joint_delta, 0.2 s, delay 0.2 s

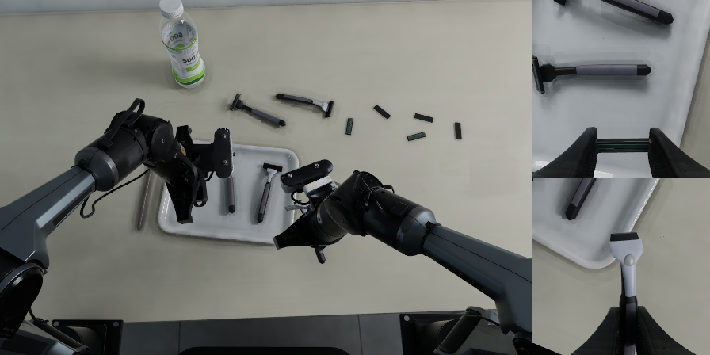R joints 46 88 -48 6 47 21, 186 -92 98, 8 15 -98, 37 -92 -11, 12. L joints -28 100 -62 -15 52 67, 271 103 98, 3 -21 -98, -100 -5 -2, 38. Camera -6 -13 863, 36 0 -93, -2 -100 -1

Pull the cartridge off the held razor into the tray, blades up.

R515713394443558827488 L386668422779557330462
